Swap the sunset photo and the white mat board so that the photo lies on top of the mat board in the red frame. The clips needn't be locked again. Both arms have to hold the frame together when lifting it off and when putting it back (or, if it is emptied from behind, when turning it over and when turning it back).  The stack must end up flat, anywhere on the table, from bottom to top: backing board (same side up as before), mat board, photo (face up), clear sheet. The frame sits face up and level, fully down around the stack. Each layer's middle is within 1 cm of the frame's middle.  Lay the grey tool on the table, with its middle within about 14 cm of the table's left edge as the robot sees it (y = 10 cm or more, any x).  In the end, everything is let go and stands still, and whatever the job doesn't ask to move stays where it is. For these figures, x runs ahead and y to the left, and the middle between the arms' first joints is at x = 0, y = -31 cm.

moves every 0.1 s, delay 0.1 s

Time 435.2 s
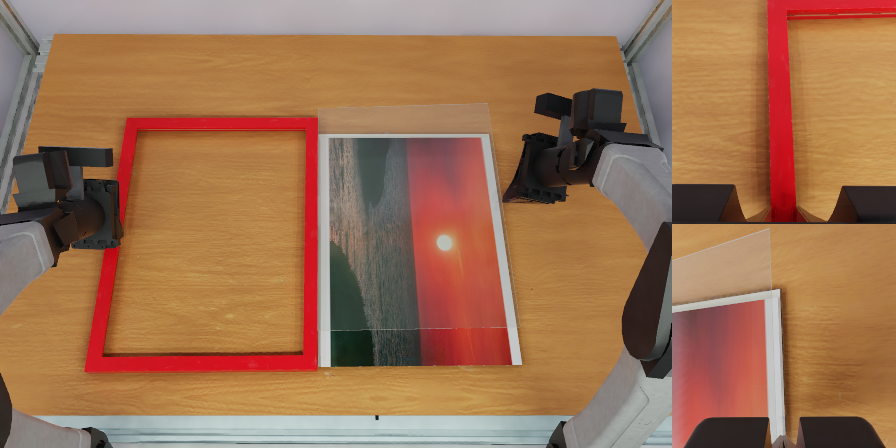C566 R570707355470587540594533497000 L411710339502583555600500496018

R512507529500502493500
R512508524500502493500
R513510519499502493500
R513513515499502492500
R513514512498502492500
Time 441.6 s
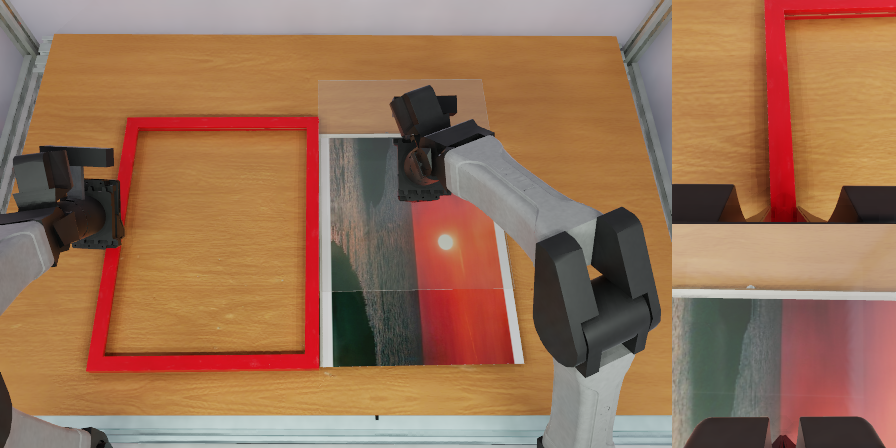C566 R533709355499591541600500503000 L412710339503583555600499495019

R497504496
R497502497
R497502497
R497502497
R498502497
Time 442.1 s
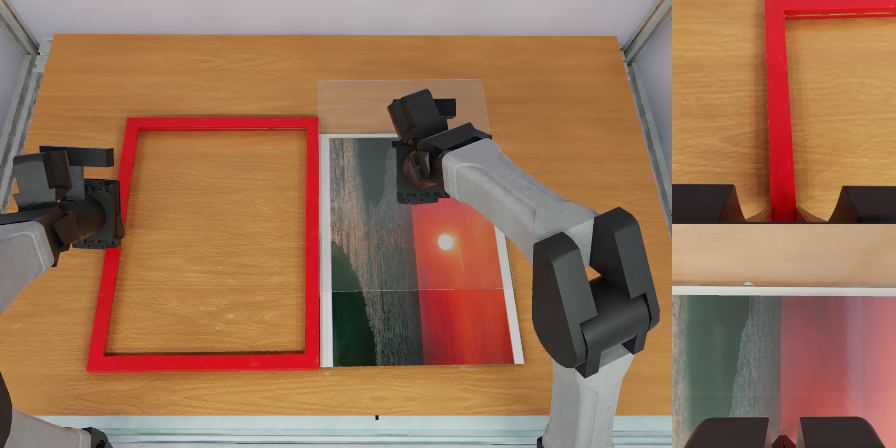C566 R533710354501591541600499502000 L412710339503583555600499495019

R498502498
R498501498
R498502498
R498501498
R498501498
R498502498
R498502498
R498504496
R497506495
R496507485
R495507475
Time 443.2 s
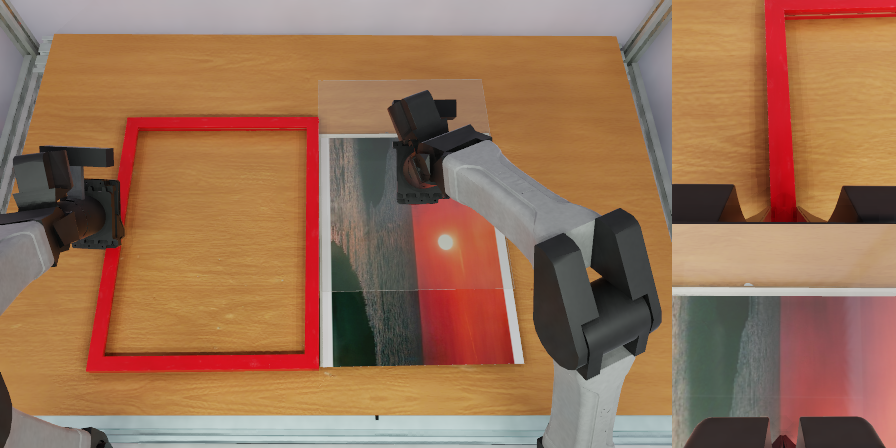C566 R533710354500590543600499501000 L412710339503583555600499495019

R495507466
R495507460495499500500
R497507468495498500500
R499507472495499500500
R500507474495499500500
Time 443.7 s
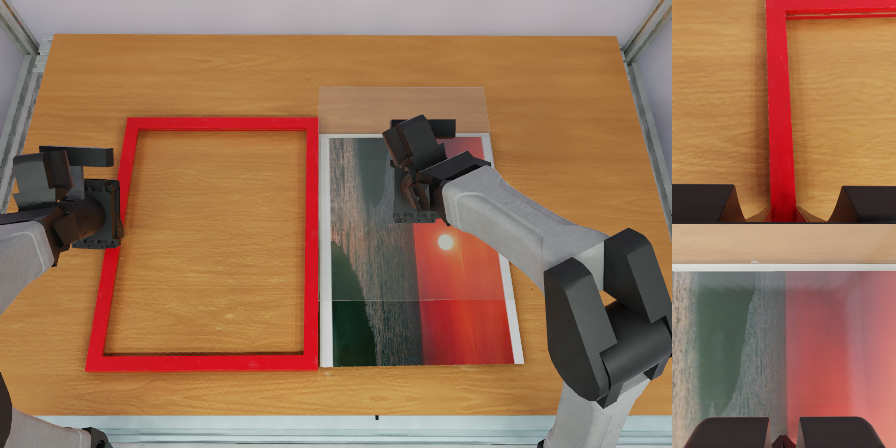C566 R531710347501589546600499500000 L412710339503583555600500496019

R500507472494498500500
R501507477494498500500
R501507482494498500500
R502506486494498500500
R502505489494498500500
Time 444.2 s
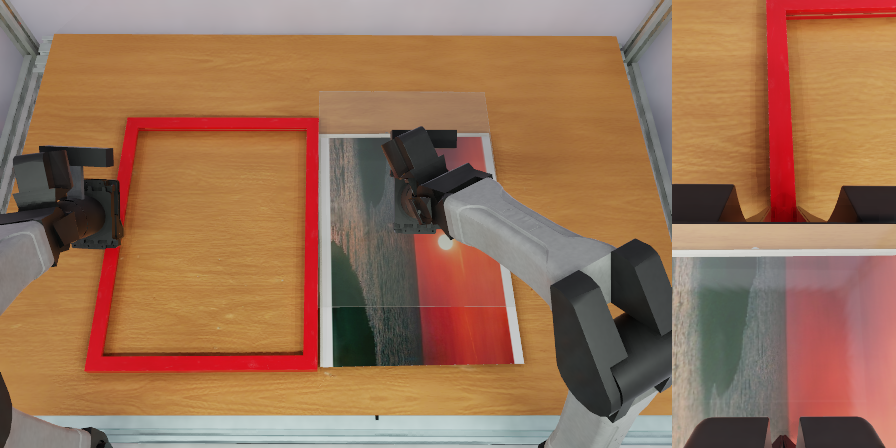C566 R531710343500589546600499500000 L412710339503583555600500496019

R503504492494498500500
R503503495495498500500
R503502499495498500500
R503501501495498500500
R502501501495498500500
R501501501496498500500
R502502501497498500500
R502501501497498501500
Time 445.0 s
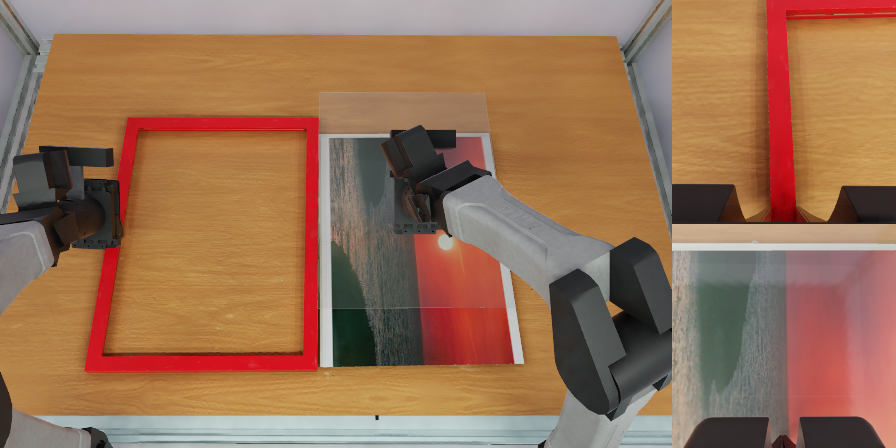C566 R531710342501590544600499500000 L412710339503583555600500496019

R502502501497498500500
R502501501497498500500
R501501501
R501501501
R501501501
R501501501
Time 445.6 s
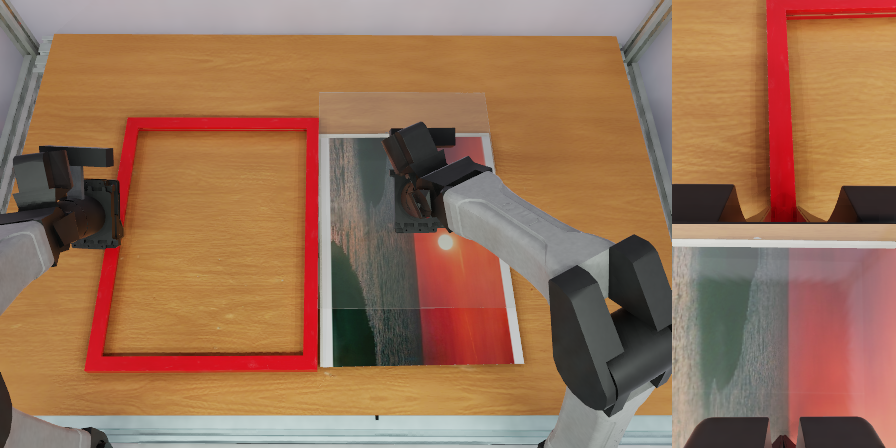C566 R531710342500591541600500502000 L412710339503583555600500496019

R501501501
R501501501
R501501501
R501504499
R501506496
R500507486
R500508476
R502508466
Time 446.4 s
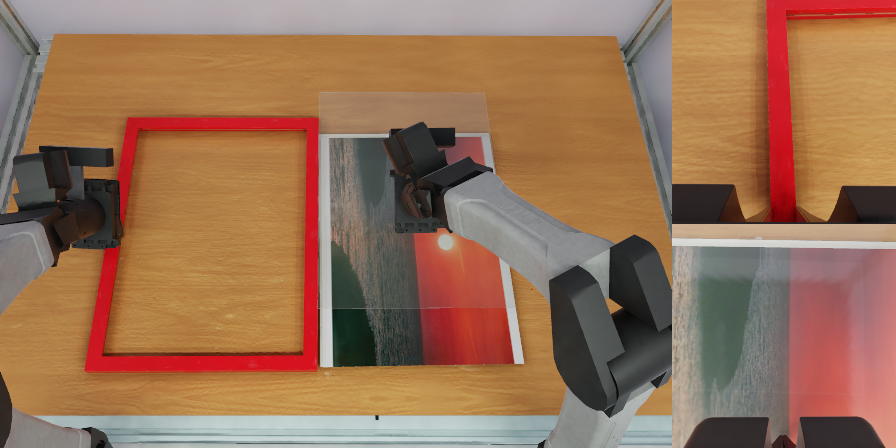C566 R531710342499591542600500503000 L412710339503583555600500496019

R502508457
R501508451496501499500
R501508450496501499500
R501508451496501499500
R501508452496501499500
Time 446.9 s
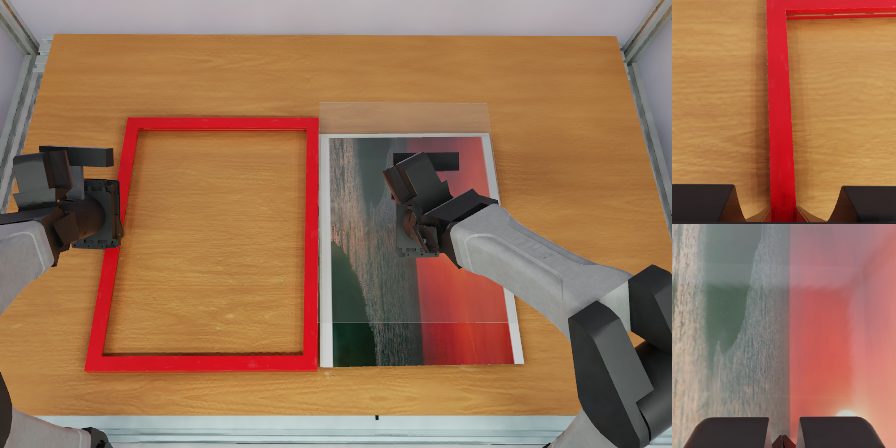C566 R531710332499589545600500503000 L412710339503583555600500496019

R500500500500500500500
R500500500
R497500505
R498500502
R498500502
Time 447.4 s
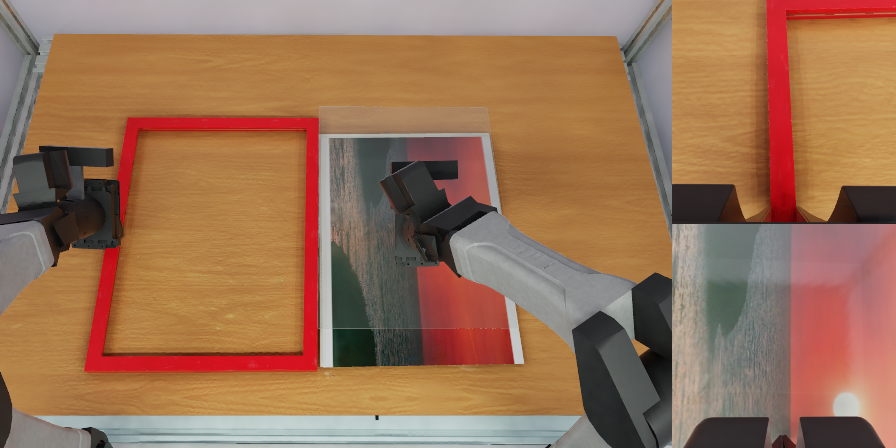C566 R531710329500590543600499503000 L412710339503583555600500496019

R499500502
R498500502
R498500502
R499500502
R499504499500500501500
R501508496498501501500
R500508481
R499508466
R501508467
R501508455496501500500
R501508451496501500500
R501508453496500500500
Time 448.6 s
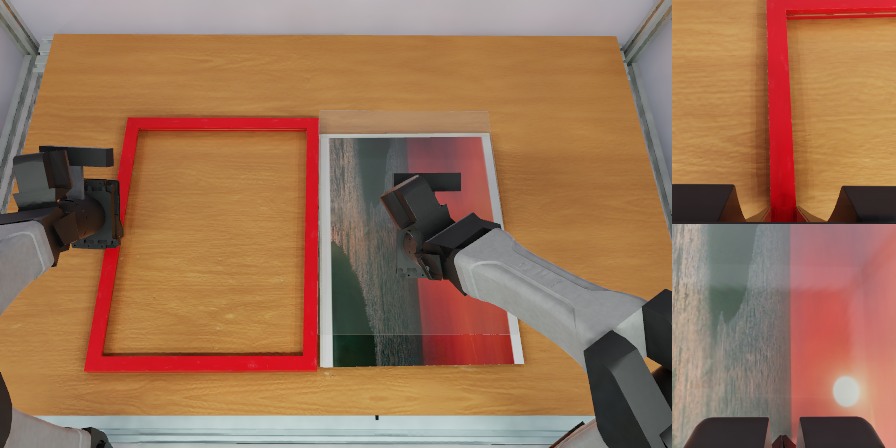C566 R531710324499589546600500502000 L412710339503583555600500496019

R501508457496501500500
R502508460496501500500
R503508460495501500500
R504508463495501500500
R504507467495501500500
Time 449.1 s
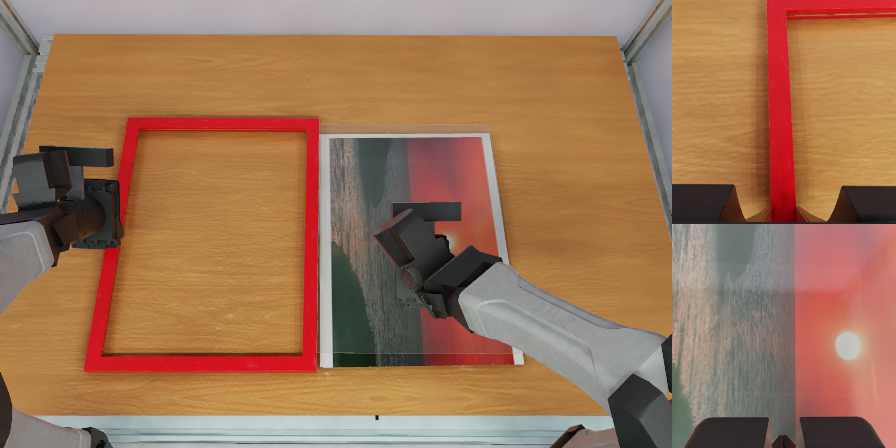C566 R530710314499588547600500502000 L412710339503583555600500496019

R504507470495500500500
R504506478496500500500
R504505484496500500500
R504504487496500500500
R505503488496500500500
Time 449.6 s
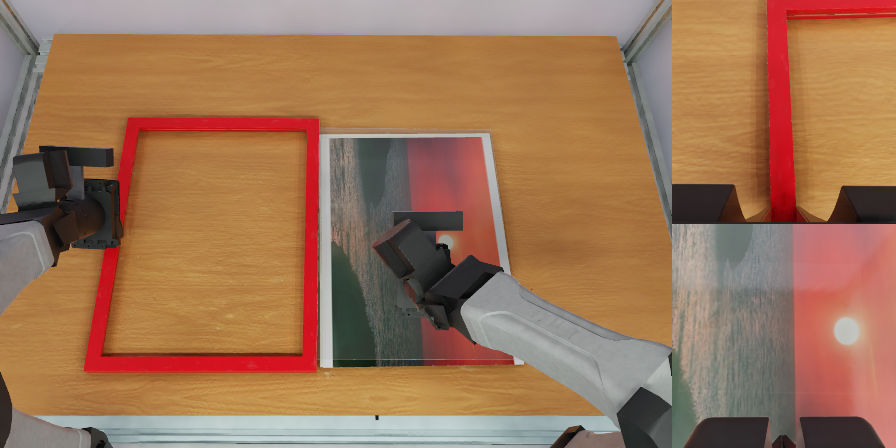C566 R530710312499589546600500502000 L412710339503583555600500495019

R505502490496500500500
R504502489496499500500
R504502490496499500500
R503502490497499501500
R503502490497499500500
R503502490497499500500
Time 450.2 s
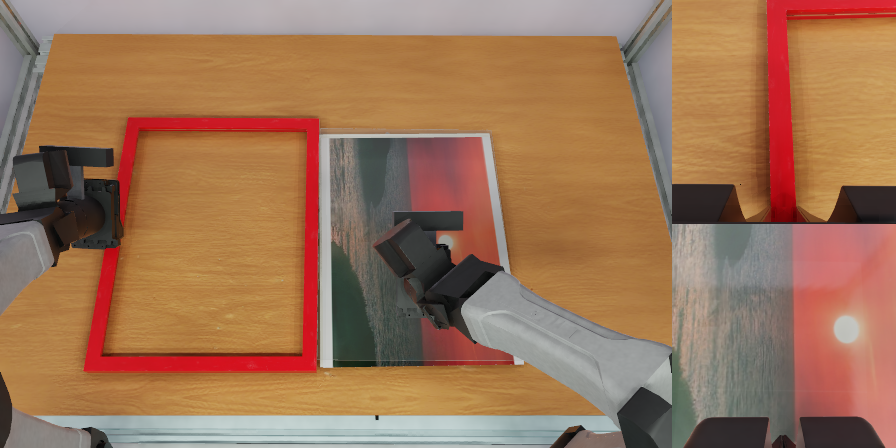C566 R531710311499589545600500502000 L412710339503583555600500496019

R503502490497499500500
R503501491
R503502491
R503502491
R503502491
R503502491
R503502491
R503502491
R502504486
R502507482
R502507475
R503507467
R503507464
R503507466497501500500
R503507471497501500500
R504506481497501500500
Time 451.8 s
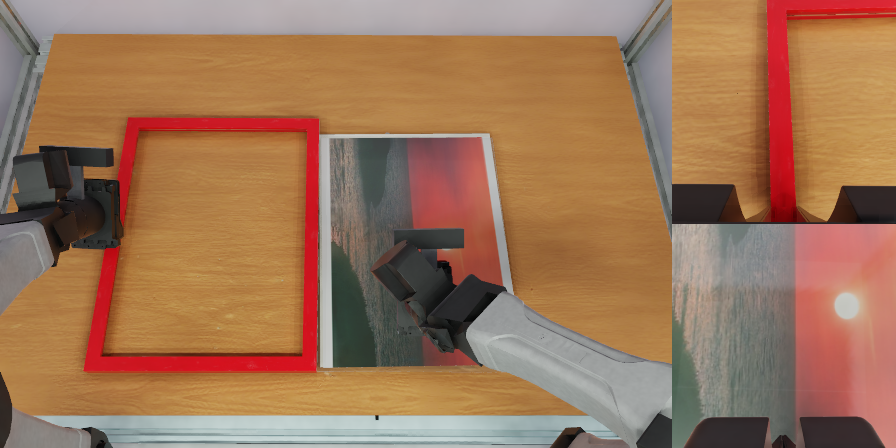C566 R531710305499589546600500503000 L412710339503583555600500496019

R504505489496501500500
R504504493496500500500
R504504493496500500500
R503502495497500501500
R502501498497500500500
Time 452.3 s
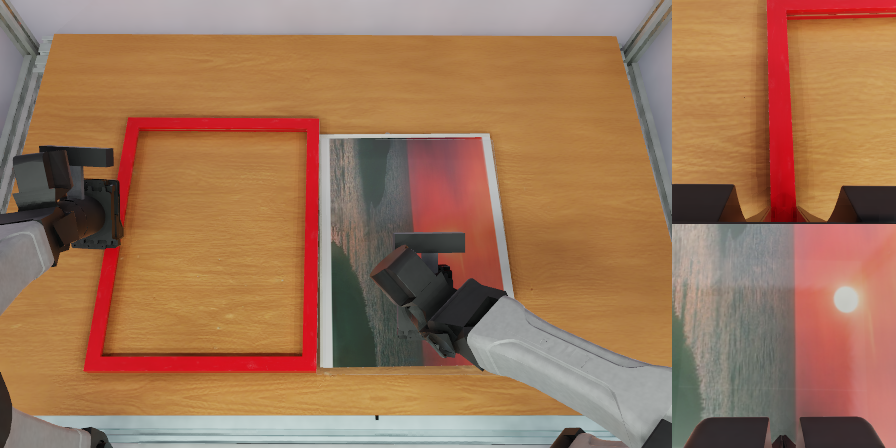C566 R531710304499589545600500502000 L412710339503583555600500496019

R502501500
R502500500
R502500500
R502500500
R502500500
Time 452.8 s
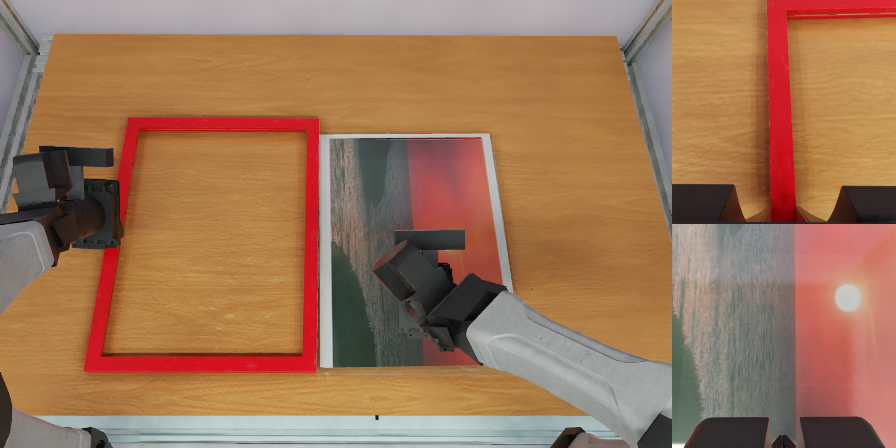C566 R531710304499590543600501502000 L412710339503583555600500496019

R502500500
R502500500
R502500500
R503500500
R502500500
R502500500
R502500500
R503500500
R502500500
R498496502
R494491505
R493479506
R492468506
R486454513505500504500
R480443520509500507500
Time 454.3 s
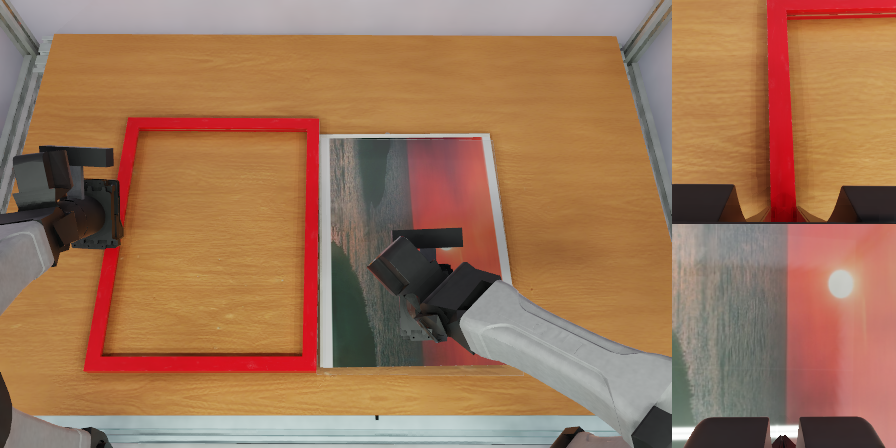C566 R532708301505594535600494503000 L412710339503583555600500496019

R481446521510501507500
R473458526511501507514 L496500500500499500490
R466467531511501506509 L492500500500498500490
R459473534511501505507 L490500500
R471479524509501503500 L491500500
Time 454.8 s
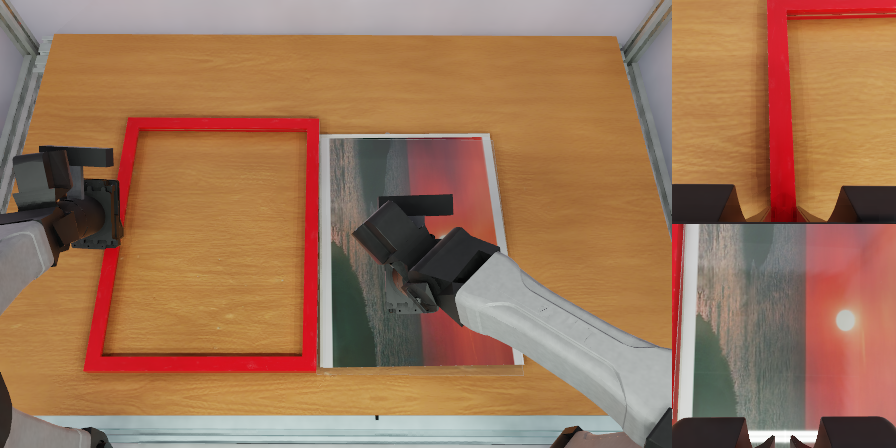C566 R524696308501593538600497503009 L411710339503583555600499496019

R471481524510502503511 L488500500499497501490
R467481528511502503511 L485500500499497501490
R459482534512502504505 L481500500499496501490
R467482527511502504500 L482500500499496502490
R468482528511502504508 L481500500499495502490
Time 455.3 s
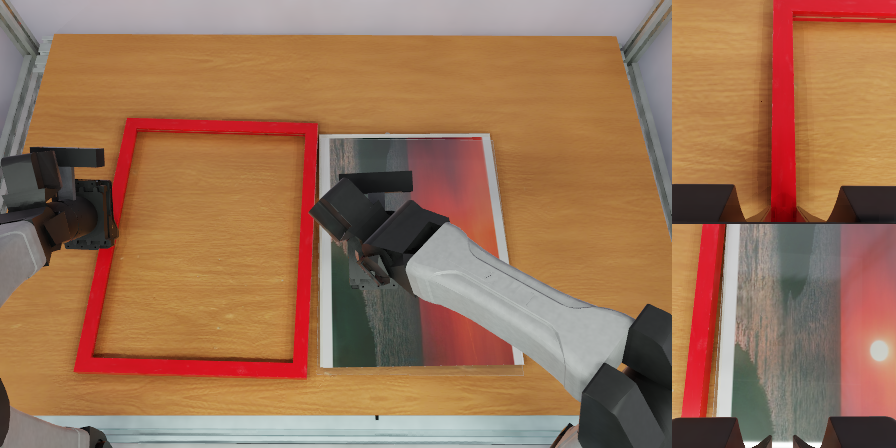C566 R513695316501591541600497504017 L409710339504583555600497496019

R463480531512502504508 L480500501499495503490
R457480534512502504506 L477500501499494503490
R467481525511502503500 L479500500499494503490
R468481525510503503509 L483500500499495503490
R466480528511503503509 L486500500499495503490
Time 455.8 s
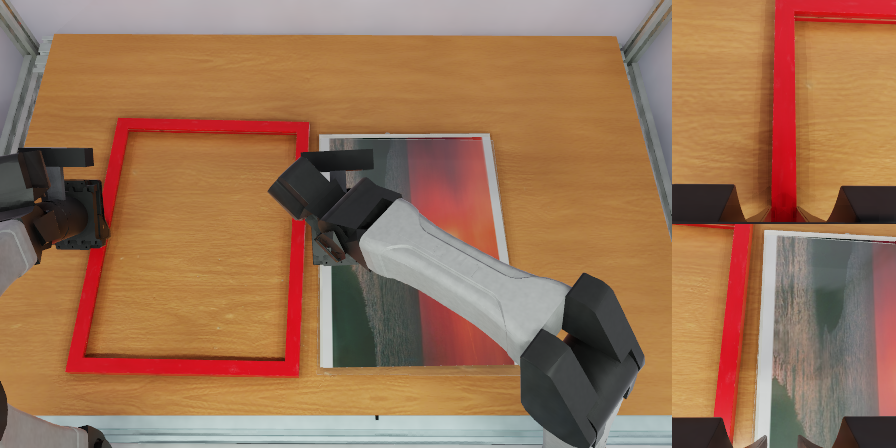C566 R502695325501589545600497505028 L406710339504583555600497498018

R458480534512503504505 L487500501499496503490
R467481525510502504500 L487500501499496503490
R467484524510502504508 L487500501499496503490
R467485524510502503508 L489500500500496503490
R464487526511502504505 L492500500500497503490
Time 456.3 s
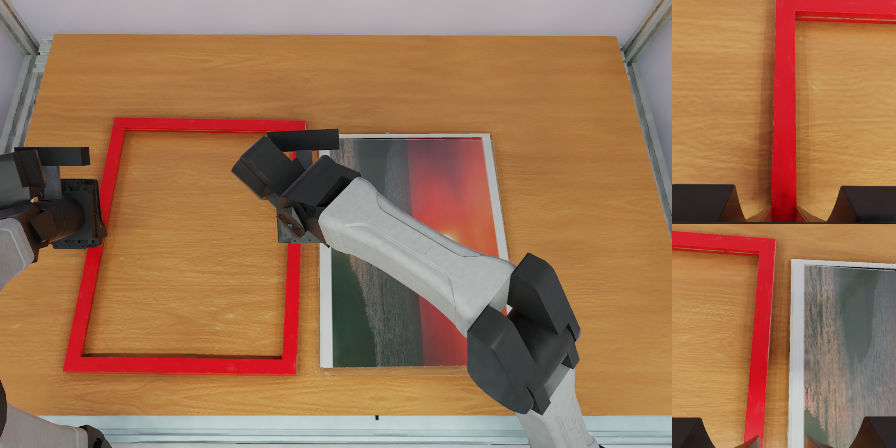C566 R490696335501587549600497504041 L405710339503583555600497499018

R470488521510502503500 L494500499500497502490
R479491514509502503500 L494500499500498502490
R485493510509502504500 L494500500500498502490
R488494508508502504500 L495500500
R492497505507502503500 L497500500
